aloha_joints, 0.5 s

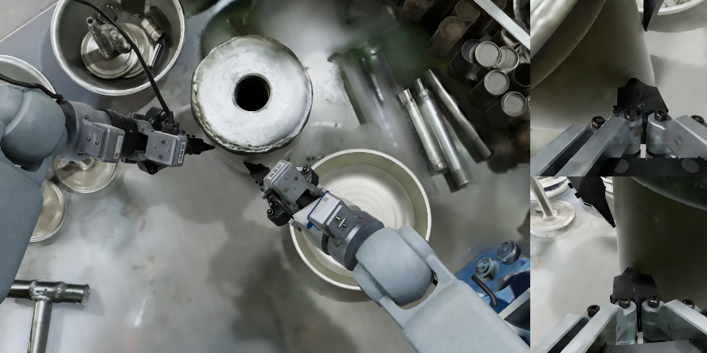R joints -69 63 -1 88 11 -12 -12, 433 -48 122, 62 53 -58, 66 -75 2, 0. L joints 30 -68 15 -54 14 -24 63, 470 4 127, -6 -71 -71, -89 35 -27, 0. Camera 256 -44 1160, 15 -3 -99, -17 -99 0
[0.523, -1.195, 0.270, -0.939, 0.247, -0.424, 1.095, 0.00, -1.202, 1.103, -0.023, 1.536, 0.194, -0.210, -0.205, 0.00]

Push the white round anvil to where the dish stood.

[0.528, -1.182, 0.266, -0.944, 0.244, -0.427, 1.084, 0.00, -1.205, 1.099, -0.019, 1.545, 0.195, -0.210, -0.209, 0.00]
